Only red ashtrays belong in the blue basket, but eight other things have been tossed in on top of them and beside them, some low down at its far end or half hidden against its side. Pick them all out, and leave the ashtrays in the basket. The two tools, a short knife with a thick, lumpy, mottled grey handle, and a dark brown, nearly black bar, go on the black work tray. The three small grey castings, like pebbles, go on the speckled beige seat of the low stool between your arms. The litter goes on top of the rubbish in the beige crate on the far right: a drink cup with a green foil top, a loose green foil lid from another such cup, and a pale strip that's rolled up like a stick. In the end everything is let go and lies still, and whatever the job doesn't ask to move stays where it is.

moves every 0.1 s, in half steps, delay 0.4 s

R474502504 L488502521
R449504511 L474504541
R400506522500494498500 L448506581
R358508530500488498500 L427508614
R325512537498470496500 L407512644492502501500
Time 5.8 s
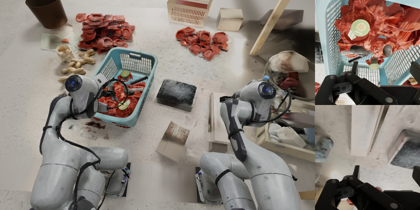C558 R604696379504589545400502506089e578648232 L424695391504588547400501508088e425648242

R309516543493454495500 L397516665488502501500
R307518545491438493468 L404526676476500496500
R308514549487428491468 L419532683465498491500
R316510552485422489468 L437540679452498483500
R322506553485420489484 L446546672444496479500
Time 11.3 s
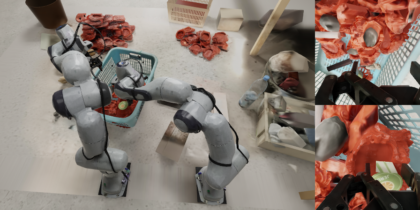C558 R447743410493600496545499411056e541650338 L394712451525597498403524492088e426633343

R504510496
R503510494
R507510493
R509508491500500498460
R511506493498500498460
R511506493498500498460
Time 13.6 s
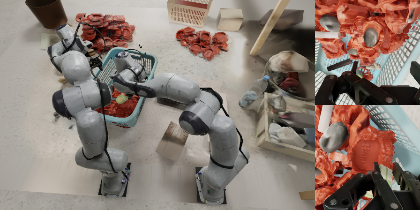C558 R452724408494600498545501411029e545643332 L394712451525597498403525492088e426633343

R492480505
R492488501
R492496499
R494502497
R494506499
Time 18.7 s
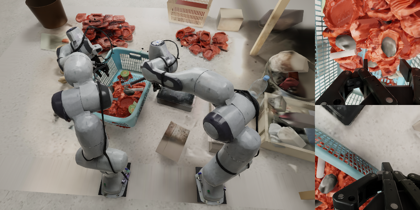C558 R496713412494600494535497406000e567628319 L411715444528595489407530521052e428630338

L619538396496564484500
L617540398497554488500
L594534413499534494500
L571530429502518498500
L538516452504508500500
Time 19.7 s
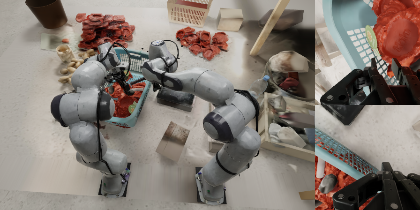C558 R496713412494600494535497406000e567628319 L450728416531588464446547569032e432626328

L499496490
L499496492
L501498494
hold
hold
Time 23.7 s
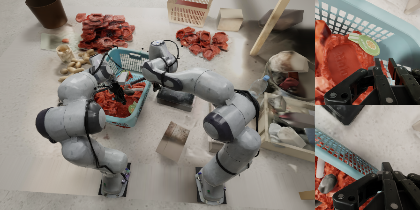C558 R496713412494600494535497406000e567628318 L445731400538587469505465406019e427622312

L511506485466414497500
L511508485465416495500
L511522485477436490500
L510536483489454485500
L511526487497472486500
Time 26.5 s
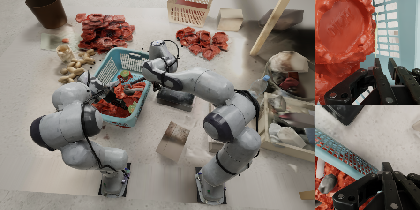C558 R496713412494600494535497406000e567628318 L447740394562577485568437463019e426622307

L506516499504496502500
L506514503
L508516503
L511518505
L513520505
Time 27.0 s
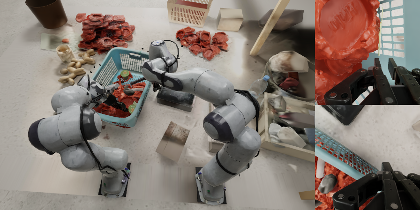C558 R496713412494600494535497406000e567628318 L447743392562577489570438464019e425622305

L515524505
L515526505
L517528506
L515530507
L515534509
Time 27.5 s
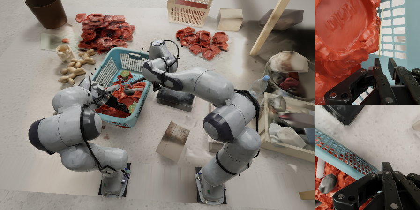C558 R496713412494600494535497406000e567628318 L448745392563577491570439464019e426622305

L511532511
L507528513
L503524514
L501520514
L501520514
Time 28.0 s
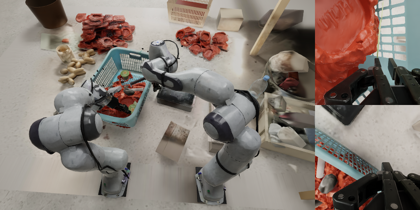C558 R496713412494600494535497406000e567628318 L451747391563577491570438464019e426622305

L499520514
L497514512500500504481
L495508513500500504481
L493502513500498502481
L499496506500500500495
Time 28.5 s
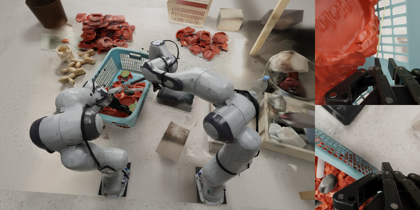C558 R496713412494600494535497406000e567628318 L452748390563577491570439464019e426622305

L496484504
L492474505
L487456507
L478438506
L466410505
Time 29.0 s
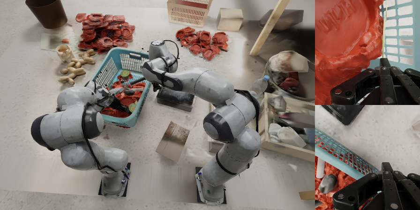C558 R496713412494600494535497406000e567628318 L452750391561579491572440464000e426622307

L452388505
L448384501
L449390497
L463422488
L474450482494500503500
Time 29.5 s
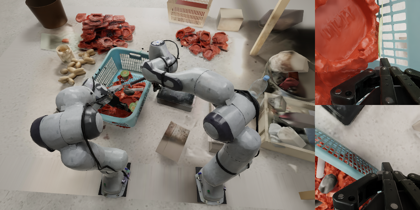C558 R496713412494600494535497406000e567628318 L451745394562578492571440463000e426622306

L482472480492500503500
L486480479492500503500
L484482479492500503500
L484482481492500505500
L487482485
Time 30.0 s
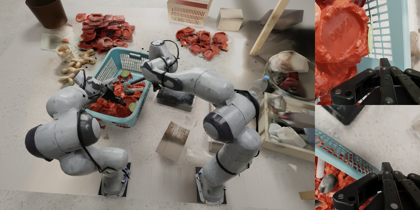C558 R496713412494600494535497406000e567628318 L446732397563577494570440462000e425622299

L491482491
L495488494
L498494496
hold
L502504498
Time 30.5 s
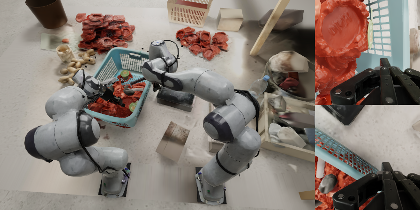C558 R496713412494600494535497406000e567628318 L444731395562578491571440464000e425622298

L502506498
L502506498
L502506498
L502506498
L502506500
L502504500
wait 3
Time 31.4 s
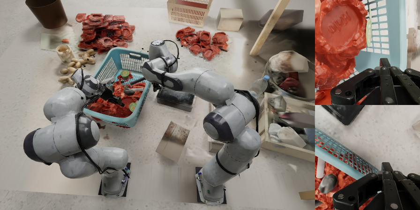C558 R496713412494600494535497406000e567628318 L444729394561578491571440464000e425622296

L502506522496506500520
L506510540488512499520
L508514562480520500519
L508518584474528501508
L508526600470532503500
L506532608468534503500
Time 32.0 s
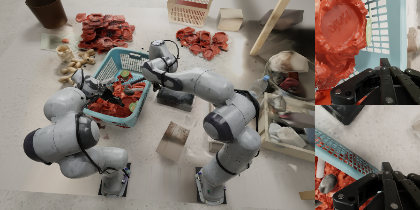C558 R496713412494600494535497406000e567628318 L444730394562578490571439464006e425622299

L508536606470532503500
L510538600470532503500
L515542573476526502500
L521544546482520502500
L522542520490514501500
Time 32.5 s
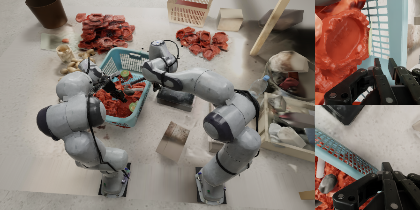C558 R496713412494600494535497406000e567628318 L446731405559575471566434464020e427624320

L522534502494508501500
L519526492498506500500
L517522490
L517524490
L519528488
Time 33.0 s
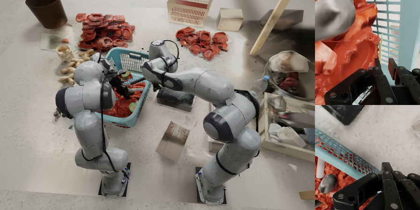C558 R496713412494600494535497406000e567628318 L449738414554572456563431465020e430632341

L515522490
L512516495
L510512499
L508508501
L508508501
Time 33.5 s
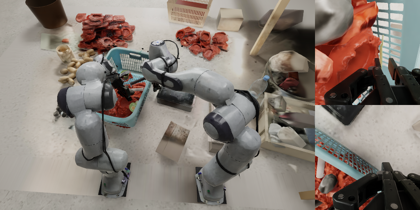C558 R496713412494600494535497406000e567628318 L452741412553571454563431465020e431632342

L508508501
L506508501
L506508499
L504508500
L502508500
L502508500
L502508500
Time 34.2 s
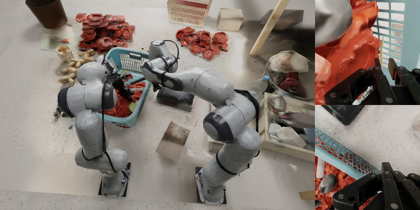C558 R496713412494600494535497406000e567628318 L453742412552571454563431464020e431632342

L502508500
L502508500
L502508500
L502508500
L502508500
L502508500
L504510498
L504512498
L506514495
L508516495
L509520493
L511522491
L511524491
L511526489
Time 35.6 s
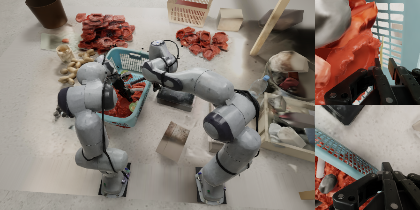C558 R496713412494600494535497406000e567628318 L453742412552572454562431463020e431632342

L513528489
L513530487
L513530487
L513532485
L509532487
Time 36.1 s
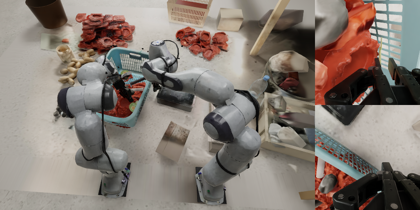C558 R496713412494600494535497406000e567628318 L454742411552572454562431463020e431632341

L505532489
L503530490
L501530492
L501530492
L501530492
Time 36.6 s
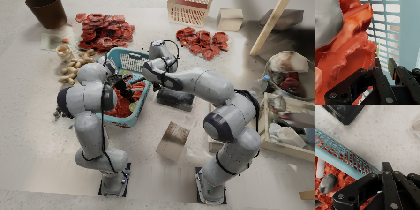C558 R496713412494600494535497406000e567628318 L456742410553572455562431462020e432631340

L501530492
L501530492
L501530492
L501530492
L501530492
L501530492
L501530492
L500518496
L496504502
L492502501503498506500
L488498501507496509500
L484498498511494515500
L477498492516494521500
L476500484516494523500
L476502478516494525500
L480502476512494521500
L482504476510494519500
L486504477503496514500
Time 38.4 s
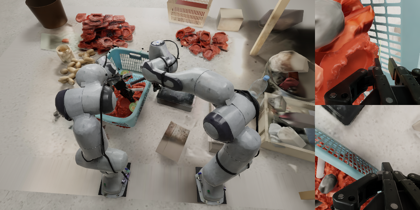C558 R496713412494600494535497406000e567628318 L455743411550577461565436459020e432629336

L490504479501496510500
L494502480497498508500
L498502482495498507500
L502502482495498507500
L504502482495498507500
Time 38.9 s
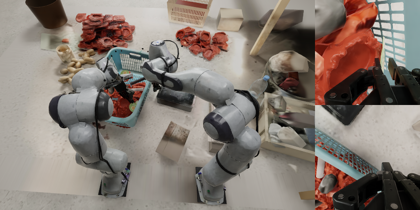C558 R496713412494600494535497406000e567628318 L454743410544584470571446455020e431626327

L506502481495498507500
L506502481497498506500
L506502483496498504500
L504502483496498504500
L504502483494498505500
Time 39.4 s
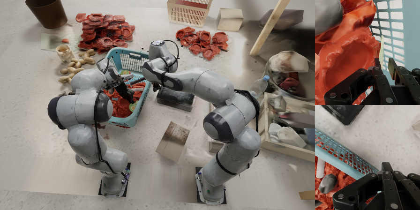C558 R496713412494600494535497406000e567628318 L455743408544585470572447455020e431625325

L505502485494498505500
L503500488496498504500
L499498490496496504500
L495498492496496504500
L493496495496496504500
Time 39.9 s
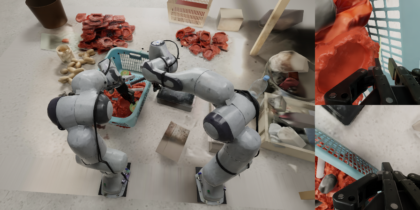C558 R496713412494600494535497406000e567628318 L457743407543585470572447455020e431625324

L493496495496496504500
L493496495496496504500
L493496495
L493496495
L494496497
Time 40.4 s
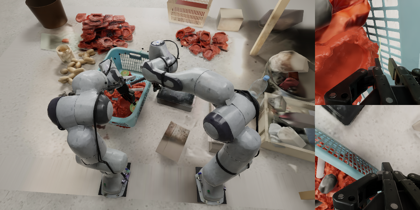C558 R496713412494600494535497406000e567628318 L458744406543585469572448455020e431625324

L496496498
L498496500
hold
hold
L500498500500500498480
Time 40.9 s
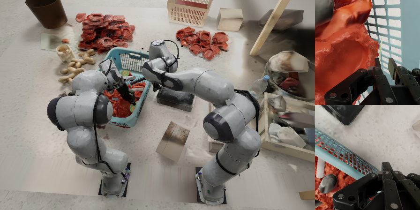C558 R496713412494600494535497406000e567628318 L457744405542585469574448457020e431624324

L500498500500500498480
L502498500500500498480
L502498500500500498495
hold
L504498500
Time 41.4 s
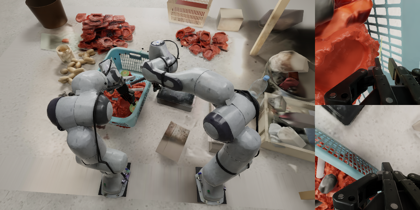C558 R496713412494600494535497406000e567628318 L457744405541586469574449457012e431624324

L500490502
L496482504
L491460509
L483442516
L472416525
L465398534
L463400534
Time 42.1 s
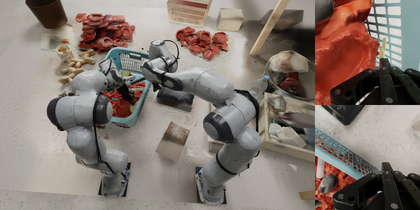C558 R496713412494600494535497406000e567628318 L457743405542585469574448457001e431624323

L467408533
L478442524
L490470519
L495492513
L499500510
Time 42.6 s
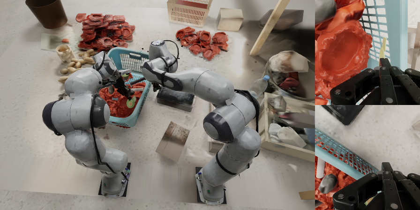C558 R496713412494600494535497406000e567628318 L452729408543585469573447456001e430623319

L499500510
L499500510
L499500510
L499500510
L499502510
L501504508
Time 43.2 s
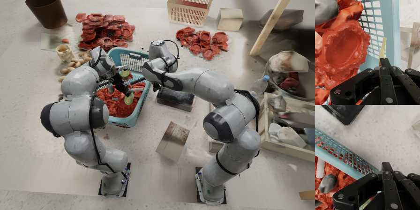C558 R496713412494600494535497406000e567628318 L451723409543585470573448457001e429623318

L501506506
L500504502
L502502500
hold
hold
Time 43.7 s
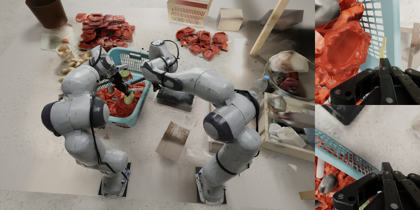C558 R496713412494600494535497406000e567628318 L450723410542585469574448457001e429623319

hold
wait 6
R504492502501504506530 L506476499504502498498
R508486503499508512530 L510454501506504497498
R512474503498514520530 L519436506519518490498
R516464498495520529518 L527426511532528483498
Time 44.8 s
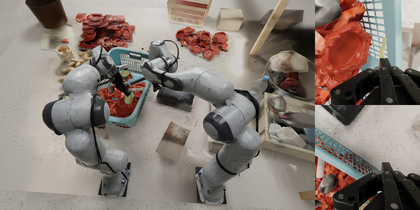C558 R496713412494600494535497406000e567628318 L450723411542585469574448457001e429624320

R520454494496524537505 L535428513544540474498
R523448490496524541500 L542434514551544469498
R523444486496526545500 L550444515555546465498
R520444482496528547500 L554454517557546462498
R514444483496528547500 L559466512557546462498
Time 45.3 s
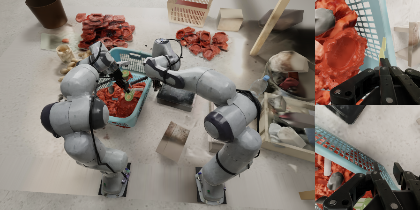C558 R496710415485599495529499404031e568627318 L452715412542586472567450446001e429623317

R511444485496528547500 L561472510557546462498
R505446485496528547500 L563476508557546462498
R501448488496528545500 L565476508557546462498
R497452488498526542500 L567476508555544465498
R495456488498524540500 L569476505553540467498
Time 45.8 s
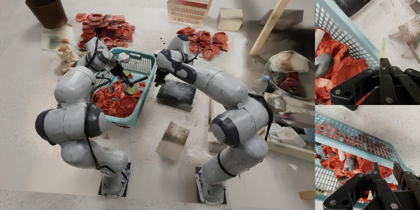C558 R497700417459591497512502401031e574624312 L460704416553584485536462414001e428622310

R495460486497522534500 L569478503541530472498
R497466486497518530500 L564480500530520479498
R502476484498512520500 L544488500519508486498
R506484483499508514500 L526494499513502489498
R509488485501506510500 L514498499509498491498
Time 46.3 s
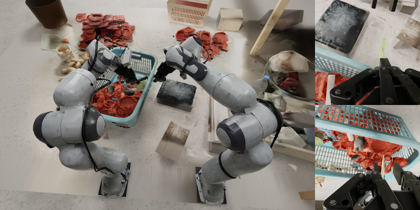C558 R495692419438578504496501400031e577623306 L472699418565575492501489401001e427622307

R509490485501504510500 L508500499507498491498
R509490485501504508500 L506500499507496491498
R508492483501504508500 L506500499507496491498
R509492485501502506500 L504502498505496493498
R507494487 L502500496
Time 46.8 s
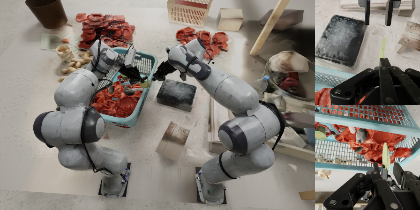C558 R494689419432574506490500400031e578622304 L478697418568573493493497400001e427622306

R503496492
hold
R496502500
R494502505
R494502505
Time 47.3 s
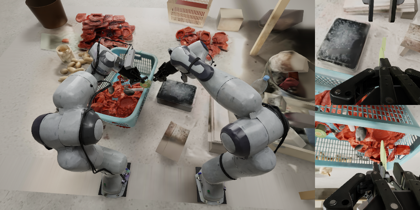C558 R495688417430571508489500401031e579622301 L479697418571570496494500400001e427622305

R494502505
R497502506
R497502506
R499502506
R499502506
R497502506
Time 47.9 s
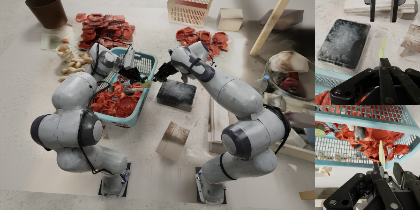C558 R495688416430571507489500401031e580622300 L479697417571570496495500400001e426622304

R486516503
R476530500
R466542499502500500500
R462550498
R461548496
R465542495
R472532497
R476524498
